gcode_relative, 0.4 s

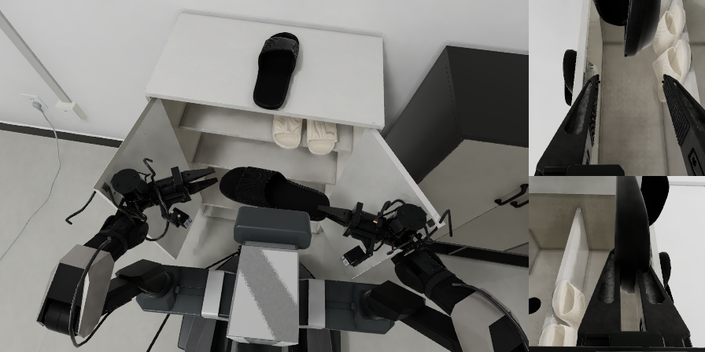R 155 -114 -85, 26 96 -3, 0 3 100, 10. L 217 157 -84, 41 -91 1, 1 -1 -100, 47. Camera -113 10 576, 46 3 -89, 9 -100 2

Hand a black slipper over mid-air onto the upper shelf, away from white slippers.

T1 G91 G1 X-0.4 Y0.0 Z-0.1 A0.0 B0.1 C0.1 S0.0
T2 G91 G1 X-8.4 Y-32.9 Z-5.1 A-0.2 B0.2 C-6.2 S47.6
